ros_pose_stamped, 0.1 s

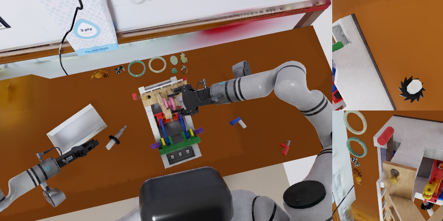R 322 -68 240, 19 73 -65, -92 -10 -38, 44. L 288 232 71, 38 -80 -46, 30 58 -76, 27. Camera 118 7 975, 25 -6 -97, -22 -97 0
right_pose: {position: {x: 0.3222, y: -0.0678, z: 0.2398}, orientation: {x: -0.723, y: 0.551, z: 0.161, w: 0.385}}
right_gripper: {position: 0.0437}
left_pose: {position: {x: 0.2883, y: 0.2321, z: 0.0711}, orientation: {x: 0.042, y: 0.852, z: -0.459, w: 0.247}}
left_gripper: {position: 0.0268}

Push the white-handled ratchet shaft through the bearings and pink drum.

right_pose: {position: {x: 0.3221, y: -0.0677, z: 0.2398}, orientation: {x: -0.723, y: 0.551, z: 0.161, w: 0.385}}
right_gripper: {position: 0.0000}
left_pose: {position: {x: 0.2832, y: 0.2139, z: 0.0565}, orientation: {x: 0.067, y: 0.862, z: -0.457, w: 0.206}}
left_gripper: {position: 0.0275}
